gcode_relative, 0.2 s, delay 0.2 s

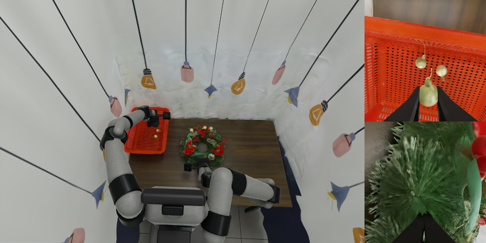R 328 -121 44, 67 11 -73, 74 4 68, 0. L 517 162 137, 6 -14 -99, -99 -14 -4, 19. Camera -106 -37 1244, 51 3 -86, 4 -100 -1

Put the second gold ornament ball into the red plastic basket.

T1 G91 G1 X0.6 Y1.3 Z0.0 A0.0 B0.0 C0.3 S0.0
T2 G91 G1 X2.1 Y13.7 Z-20.7 A0.2 B0.1 C0.2 S4.6
